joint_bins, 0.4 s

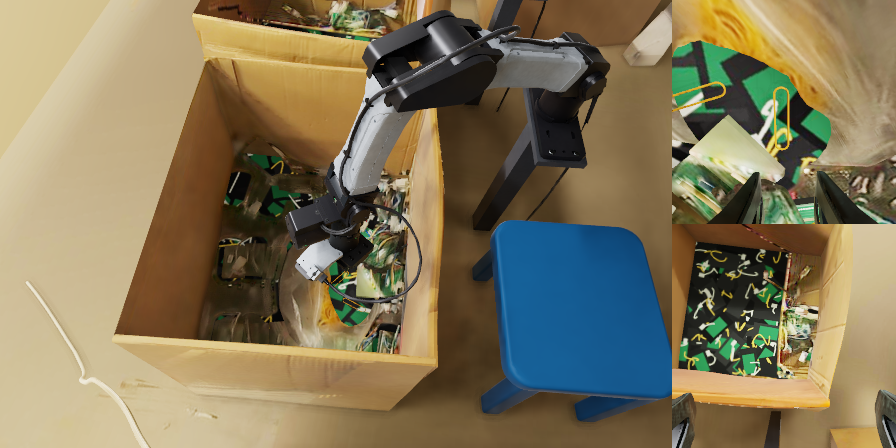R joints -13 77 98 -84 -7 -11, 275 -252 729, 46 2 -89, 0 -100 -2, 98. L joints 28 157 84 -13 -6 -20, 347 418 187, 0 12 -99, 75 -65 -7, 30. Camera 335 753 1014, 3 -45 -89, -100 -8 0

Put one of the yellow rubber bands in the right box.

128 128 128 128 128 128 255 128 128 128 128 128 128 77
